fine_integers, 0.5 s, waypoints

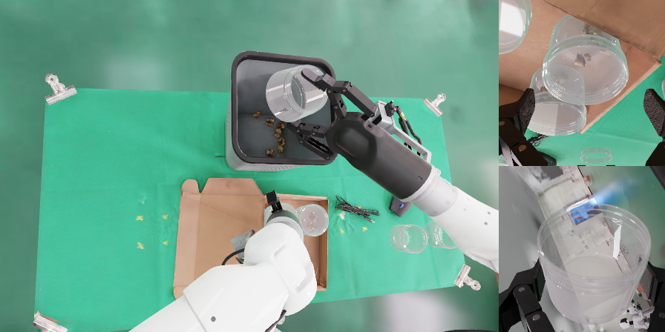R 653 21 403, 64 77 -9, -37 21 -90, 79. L 454 -57 87, 13 -34 -93, 93 36 0, 97. Camera 459 197 850, 16 -22 -96, -6 -98 21
65279,2066,40335,-14035,8901,-1966,7943,45389,-5729,8724,15900,23315,-2996,9701

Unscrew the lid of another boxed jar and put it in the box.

64134,-515,39646,-16842,3493,-7597,6182,45230,-5758,5790,15933,23341,-3019,9702
